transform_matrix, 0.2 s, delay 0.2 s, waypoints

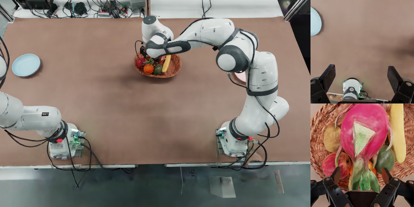R 483 -11 110, -1 0 -100, -52 -86 1, 84. L 518 518 498, -4 0 -100, 18 -98 -1, 85. Camera -233 -20 1101, 37 -2 -93, -2 -100 1
right matrix: 0.855 -0.518 -0.014 0.483 -0.518 -0.855 -0.001 -0.011 -0.011 0.009 -1.000 0.110; gripper: 0.084
left matrix: 0.984 0.177 -0.036 0.518 0.177 -0.984 -0.001 0.518 -0.035 -0.005 -0.999 0.498; gripper: 0.085

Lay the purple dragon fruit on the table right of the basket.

right matrix: 0.859 -0.512 0.002 0.481 -0.511 -0.859 -0.006 -0.014 0.004 0.004 -1.000 0.107; gripper: 0.010
